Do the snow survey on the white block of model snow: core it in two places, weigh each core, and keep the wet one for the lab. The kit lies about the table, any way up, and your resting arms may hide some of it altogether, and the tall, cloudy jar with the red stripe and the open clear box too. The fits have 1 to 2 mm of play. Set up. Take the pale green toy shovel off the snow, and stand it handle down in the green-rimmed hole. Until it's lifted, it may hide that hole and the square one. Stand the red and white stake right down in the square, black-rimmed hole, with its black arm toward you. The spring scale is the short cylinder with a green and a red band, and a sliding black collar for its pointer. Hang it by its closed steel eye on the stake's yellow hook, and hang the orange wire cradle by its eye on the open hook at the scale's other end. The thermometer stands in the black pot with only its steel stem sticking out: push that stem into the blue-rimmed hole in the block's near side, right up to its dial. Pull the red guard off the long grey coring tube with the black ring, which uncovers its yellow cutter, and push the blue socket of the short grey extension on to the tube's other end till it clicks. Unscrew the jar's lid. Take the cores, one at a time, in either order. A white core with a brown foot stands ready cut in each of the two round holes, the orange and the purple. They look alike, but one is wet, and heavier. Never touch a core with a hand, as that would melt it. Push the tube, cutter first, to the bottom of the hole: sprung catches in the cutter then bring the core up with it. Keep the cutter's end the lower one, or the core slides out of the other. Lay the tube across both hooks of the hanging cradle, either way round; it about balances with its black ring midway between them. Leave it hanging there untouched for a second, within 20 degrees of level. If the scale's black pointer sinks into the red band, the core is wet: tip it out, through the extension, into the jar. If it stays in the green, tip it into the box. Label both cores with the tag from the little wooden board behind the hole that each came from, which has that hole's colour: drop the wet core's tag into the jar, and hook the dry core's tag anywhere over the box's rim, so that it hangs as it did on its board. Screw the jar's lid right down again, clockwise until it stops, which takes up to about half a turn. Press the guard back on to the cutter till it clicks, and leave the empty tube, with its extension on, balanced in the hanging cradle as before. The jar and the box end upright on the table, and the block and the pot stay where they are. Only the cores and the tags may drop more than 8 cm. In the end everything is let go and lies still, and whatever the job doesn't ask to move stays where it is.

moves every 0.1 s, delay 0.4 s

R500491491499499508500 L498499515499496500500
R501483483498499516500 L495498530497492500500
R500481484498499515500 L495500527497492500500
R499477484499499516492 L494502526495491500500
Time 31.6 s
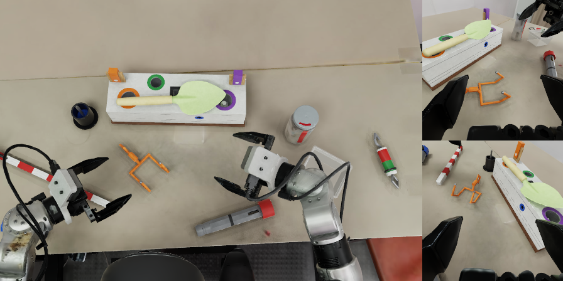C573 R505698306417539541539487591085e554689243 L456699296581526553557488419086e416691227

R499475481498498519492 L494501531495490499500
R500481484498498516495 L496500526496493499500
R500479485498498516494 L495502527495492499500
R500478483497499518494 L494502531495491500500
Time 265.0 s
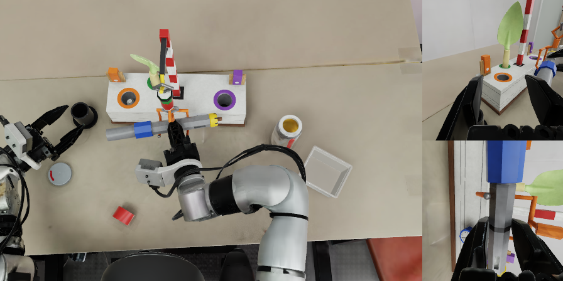C573 R479703323471533590497406533024e523658282 L434694325574496567567497426049e415685251

R500506503
R501507503
R501505503
R501503503
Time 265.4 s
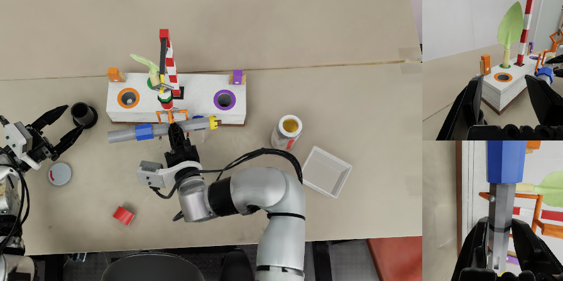C573 R479706323471532590497406533024e522661282 L434694325574496567567497426049e415685251

R501501503
R502500503
R501500502
R501500502
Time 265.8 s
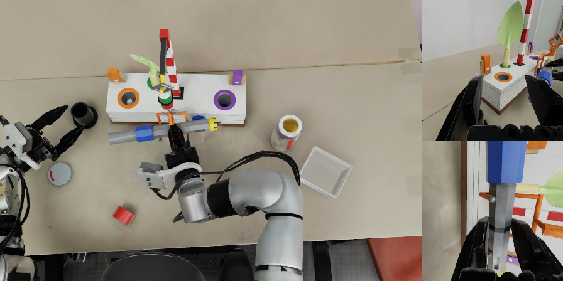C573 R479709323471532590497406533024e522662282 L434694325574496567567497426049e415685251

R502500502
R502500502
R502500503
R502500503
R502500503
R502500502
R502500502
R502500502
R502500503501501499532
R502500503501501499532
R501500502501500500527
R501500502501500500507
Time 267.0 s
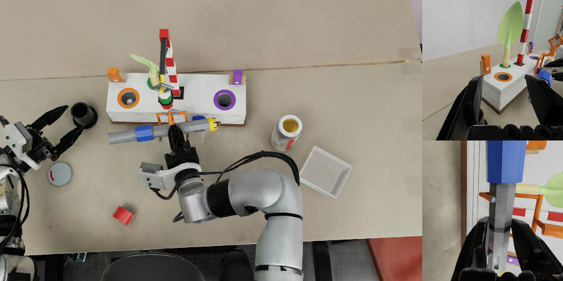C573 R479709323470532590497405532025e522663282 L434694325574496567567497426049e415685251

hold
R502500502
R501500502
R501500502
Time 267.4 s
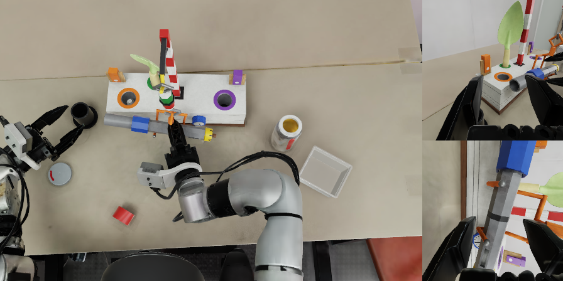C573 R479709324470531590497405532055e522663282 L434694325574496567567497426049e415685251

R501500502
hold
hold
hold
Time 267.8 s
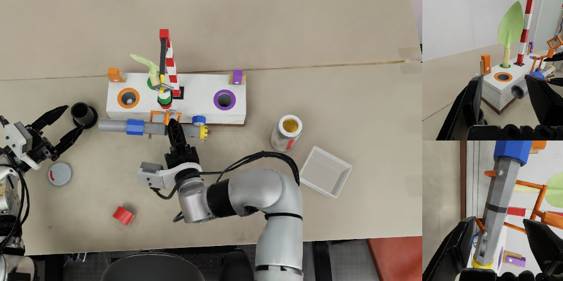C573 R479709324470531590497405532055e522663282 L434694325574496567567497426049e415685251

hold
hold
hold
R502498493
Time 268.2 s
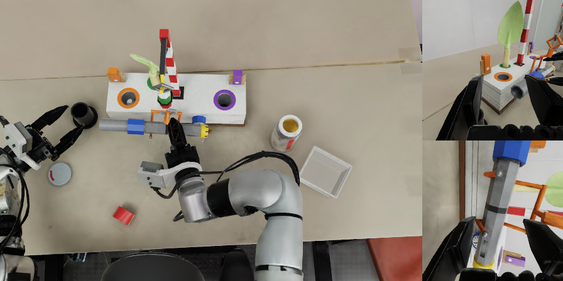C573 R479709324471531591497405531055e522663282 L434694325574496567567497426049e415685251

R504496487
R505495484
R504497489
R503497491
R503498492
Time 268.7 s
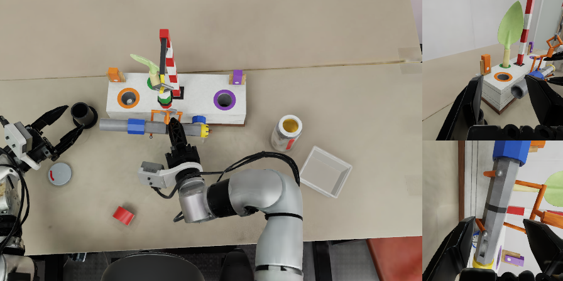C573 R480708323471530591497405530055e522663282 L434694325574496567567497426049e415685251

R503498491
R503498491
R503497491
R503497491
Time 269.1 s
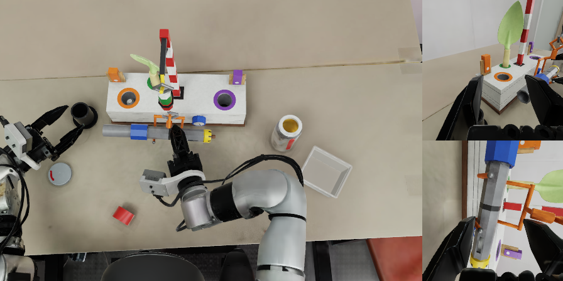C573 R481707320471530591497405530055e524663281 L434694325574496567567497426049e415685251

R503498494
R502500496
R501500498
hold
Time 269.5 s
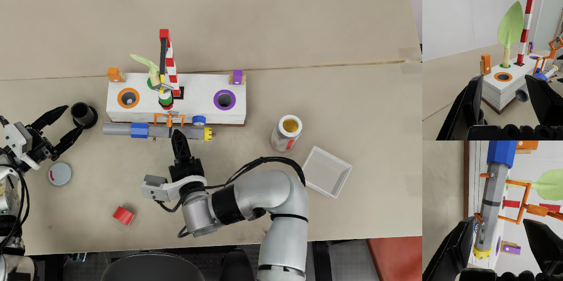C573 R481706317471530591497405530055e524663281 L434694325574496567567497426049e415685251

hold
hold
hold
hold
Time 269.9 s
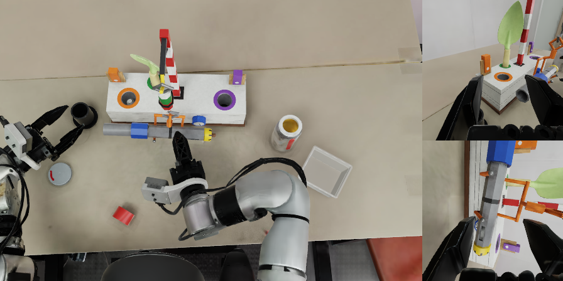C573 R482706316471530591497405530055e525663281 L434694325574496567567497426049e415685251

hold
hold
hold
hold
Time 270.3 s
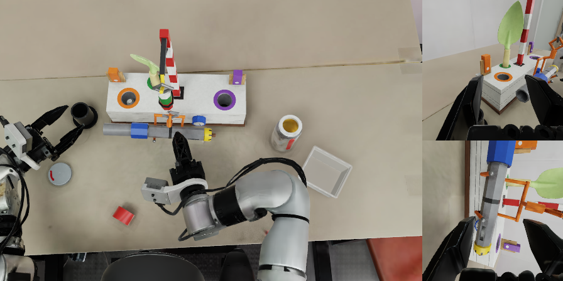C573 R482706316471530591497405531055e525663281 L434694325574496567567497426049e415685251

hold
hold
hold
hold
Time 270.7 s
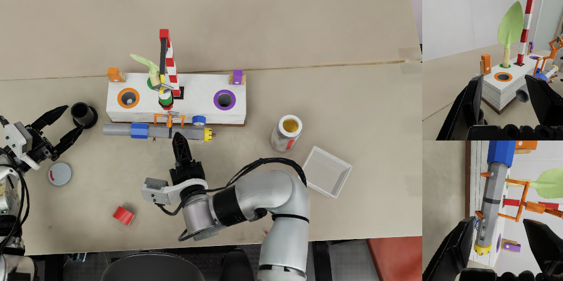C573 R482706315471531591497405531055e525663281 L434694325574496567567497426049e415685251

hold
hold
hold
hold
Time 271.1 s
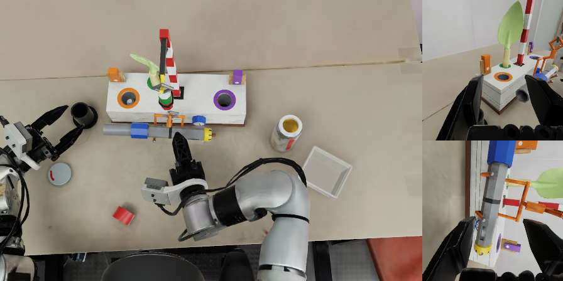C573 R482706315471531591497405531055e525663281 L434694325574496567567497426049e415685251

hold
R505500498499501508500 L504500495496499498500
R510499495499503516500 L508499491492497496500
R512497494500503522500 L513496488489496494500
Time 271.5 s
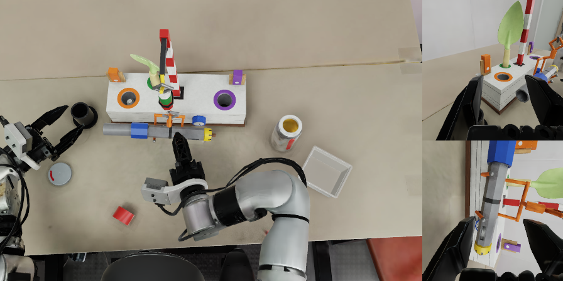C573 R482706315471531591497405531055e525663281 L434694325574496567567497426049e415685251

R509496492500502524500 L516492490490496492500
R509496493501503524505 L516492490489496492500
R509496493501504524505 L515493490489495492500
R509496493501505524505e523517483 L516494488488494492500
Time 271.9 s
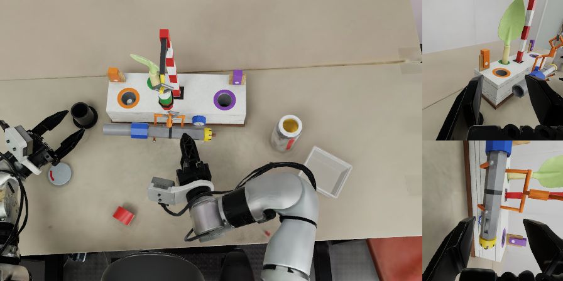C573 R486707314471529591511406533055e531665279 L435696322571501570570488429049e412684246

R510496494501505524500e523517481 L518495487487493491500
R509494495502506524500 L519496487486491489500
R507492496503506524500 L520497487485490489500
R509494496503508523500 L521499488485490488500
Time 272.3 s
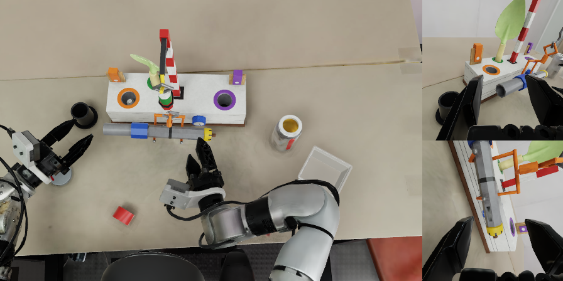C573 R491707312471522593535412532060e539669276 L439695319567505574572474436049e409681239

R512495497503509522500 L521500489485490489500
R513496497503510522505e510518480 L520502490485489488500
R514496497502511522505e509519478 L520504490485488488500
R513495499503512521505 L520506492485488487500
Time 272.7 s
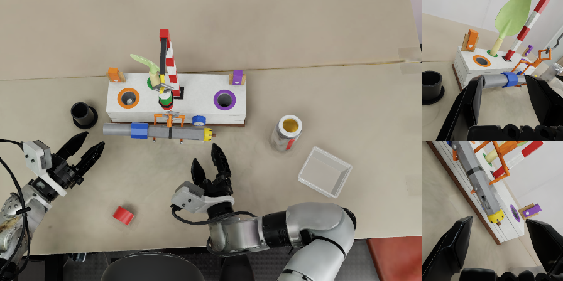C573 R496707310476514596563427526062e546675268 L446696313558513580575452454049e408679232

R513493501504513520500 L520508493485488487500
R514496500504514519500 L520510494485488486500e517527498
R514499498503514519500e498520478 L521510495486488486500e521530499
R515500498503515518500e497522476 L521511497486489487500
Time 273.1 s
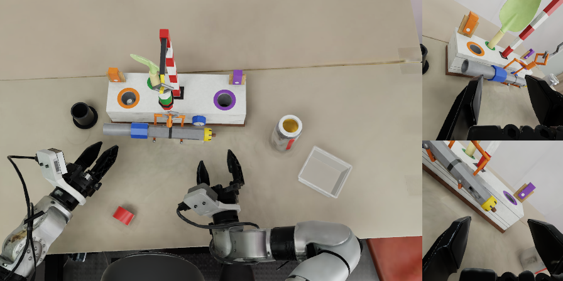C573 R501708309486509599580442517067e549680263 L452697311550520584573437472049e409681230

R516498500505516517500 L522511498486489488500
R515495503506517516505 L521512499487488486500
R516499501505518515505 L522512500487488485500
R517501500504518514500e487519481 L521511503488488486500
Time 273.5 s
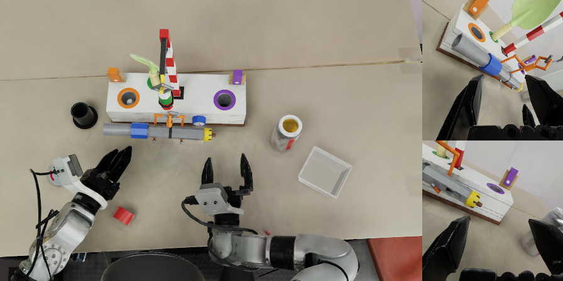C573 R508709308505507600593463498068e548687257 L459700310539528588562422497049e416691230

R518503499503519513500e485520479 L522511505489489486500
R519501501504520511500 L521513507489489486500e540519507
R519500504505520509500 L521512508489489485500e541516507
R512501501504513506500 L515508505493493491500
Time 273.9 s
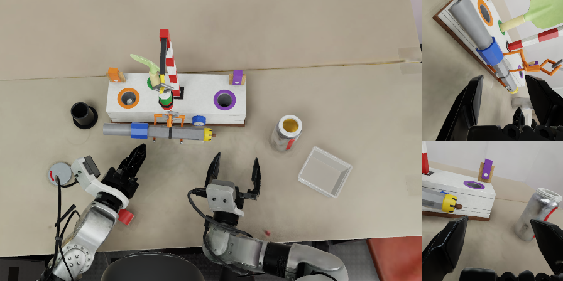C573 R514709308526504596595481475073e545693251 L466703311532535588545413518049e426699233

R510503500503511505500e485511488 L513506505494494492500
R509503499502510504500e483511486 L514505505495495492500
R509502501502511504500 L517504506495494490500
R508498502503508501500 L513504504496496494500
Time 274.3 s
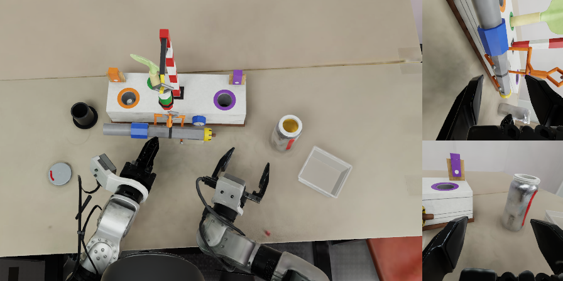C573 R520710309546505589589492455073e540697247 L472706314528540587527409532049e437704235

R504500501502507501500 L510501501498499497500
R503500501502506502500e484507492 L508499499
R503501501502507502500e481507491 L508498498
R504501501502507501500 L508498498
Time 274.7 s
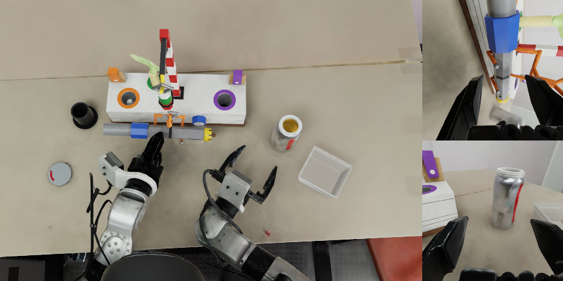C573 R525711309559506581581497441073e535701244 L475708317524544587514410541049e443706237

R505499502502507500500 L508497498
R501500501502504501500 L508497498
R497499500e489503494 L508497498
R495498500e491503493 L508497498
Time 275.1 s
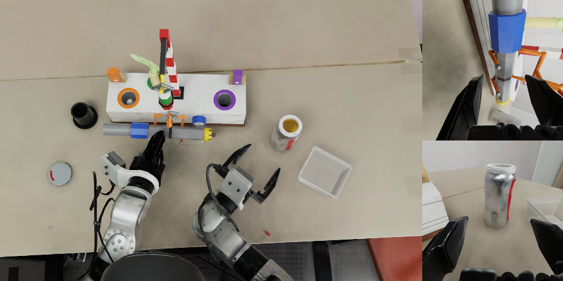C573 R527712309566507575575499434073e531702243 L475709317524544586514410542049e444706238

R494497500 L508497498
R495496501502497499500 L506497498
R493497500501497500500 L504498498
R492498500501497500500 L502498499
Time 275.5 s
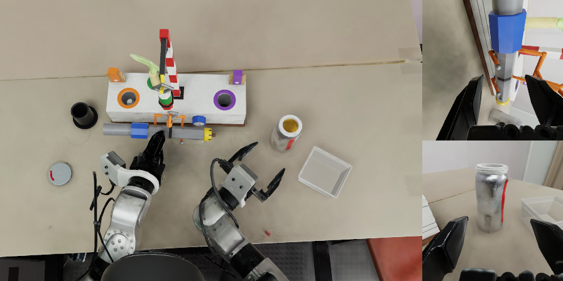C573 R529713310571507570570500428073e528703243 L475709317524544586514410542049e445706238

R492498500 L501498499
R493498500
R493498500
R493498500
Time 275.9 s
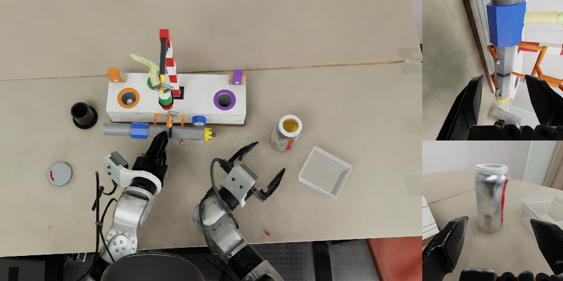C573 R530713310571506570570500428073e527703242 L476708317525544586514410542049e445706238

R493498500
R493498500
R494498500
R496499500
R497500500
R498500500
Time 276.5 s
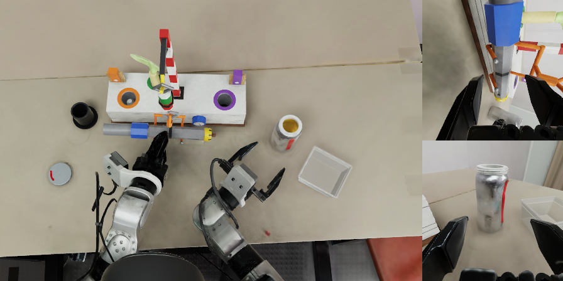C573 R529712310571506570571500429073e527703242 L476708317525544586514410541049e445706238

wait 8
L501503507501499499500
L502506512
L502508515
L501508512500499498500
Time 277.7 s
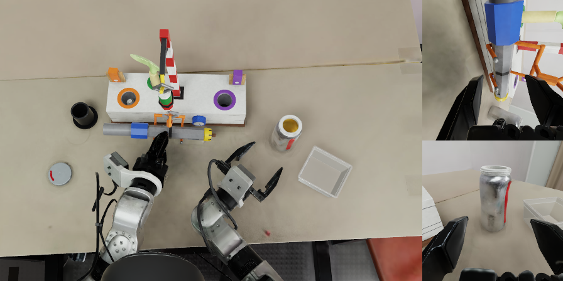C573 R528712310570506571572500430073e527703242 L476708316525544586514410541049e445706238

L502506510
L502505509
L501504509
L501504509
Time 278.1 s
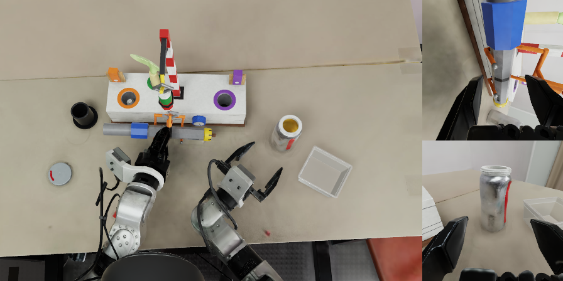C573 R528712310570506571572500430073e527703242 L477709320525542587514409540049e446706240

L502504509
L501503507
L500502504
L500500502e505500499
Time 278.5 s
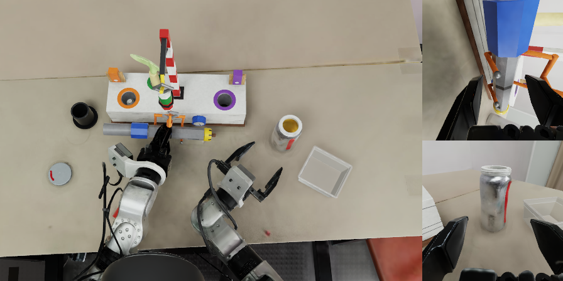C573 R528712310570506571572500430073e527703242 L478711323525542587512409540049e447706242

L500499502501499499460e505500499
L500499502501499500460
L498500501500500500464
L499500501500500500475
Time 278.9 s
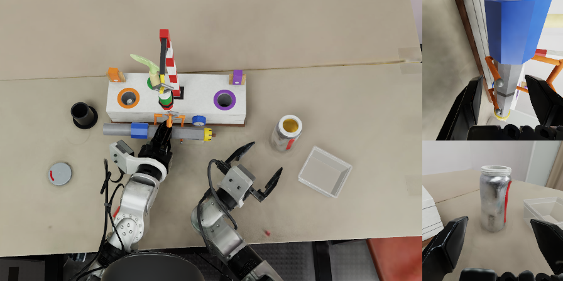C573 R528712310570506571572500430073e527703242 L478712324525542587512409541049e447705243

L500500501500500500475
L500500501500500500475
hold
hold
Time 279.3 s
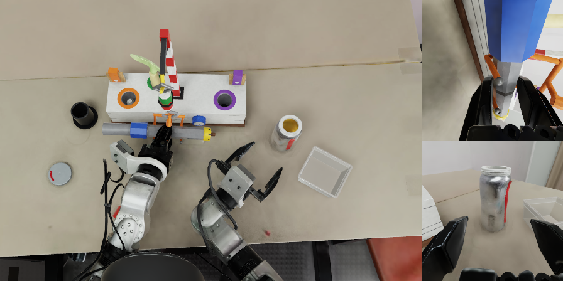C573 R528712310570506571572500430073e527703242 L478712325524542588511409540026e448706243

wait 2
L504494501500501497490
L507487501500501495490
L509482500500501492490
L510480500500501492490
L507479500500500494490
L504478500500500496490
L502481495
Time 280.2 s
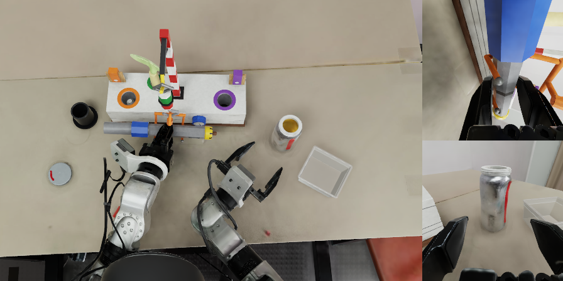C573 R528712310570506571572500430073e527703242 L480709325527541587507409541026e449705244

L500484491
L500486486
L500489485e506502488
Re500500500 L501492490e503501492
